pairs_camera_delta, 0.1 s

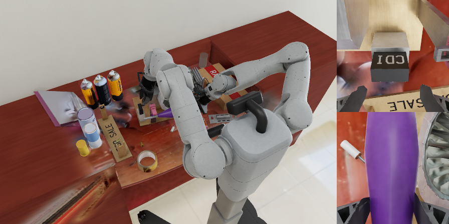R 98 -15 1437, -62 45 64, -27 -89 37, 40. L -133 -58 1411, -32 68 65, 29 73 -62, 55. Camera 1178, 0 -65 -76

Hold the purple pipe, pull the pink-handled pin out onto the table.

R: grip=-40 | L: position x=-9 y=-4 z=-2 rotation rx=+0.4 ry=+0.4 rz=+2.9 grip=+1
